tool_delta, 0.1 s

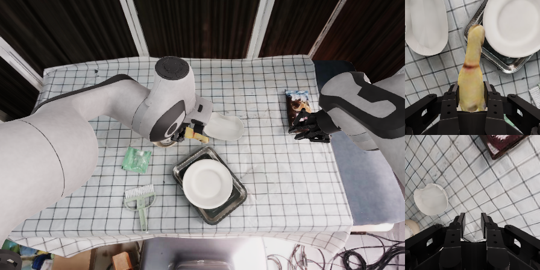R 302 701 316, -42 90 10, 73 40 -56, 24. L -69 704 324, -2 100 3, -28 2 -96, 33. Camera 865, -1 92 40, 100 1 0

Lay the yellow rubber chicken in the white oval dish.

R500500500500500500501 L558428514497503497467
